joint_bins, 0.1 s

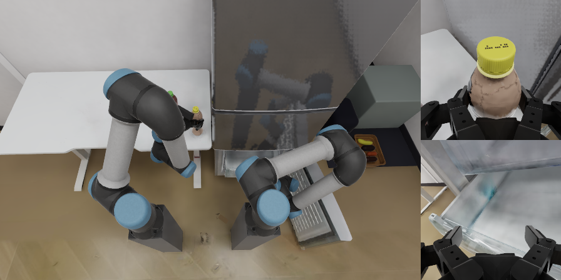R joints -248 2 120 -178 -37 -104, 390 -323 142, 61 62 -49, 48 -79 -39, 85. L joints -219 -54 142 -233 -88 -1, 497 37 561, 66 -48 -58, -59 -81 0, 61. Camera -191 -20 1560, 49 -1 -87, -2 -100 0

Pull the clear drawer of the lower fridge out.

126 128 129 129 127 125 255 128 128 128 128 128 128 63
